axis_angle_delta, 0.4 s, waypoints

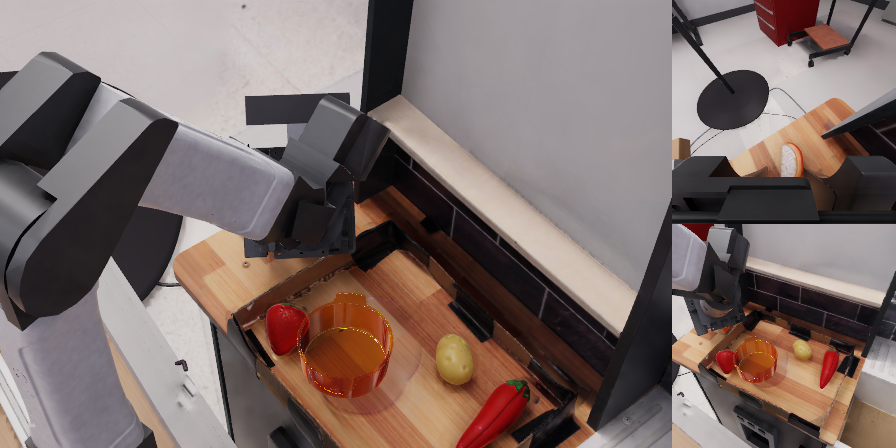R 303 153 15, 36 65 -67, 85 -52 -4, 52. Camera -57 -381 784, 40 52 -76, 79 -61 0

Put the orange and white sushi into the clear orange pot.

position: 1.4 0.1 0.6; rotation: -0.02 -0.86 -0.52 2.9; gripper: 5.3
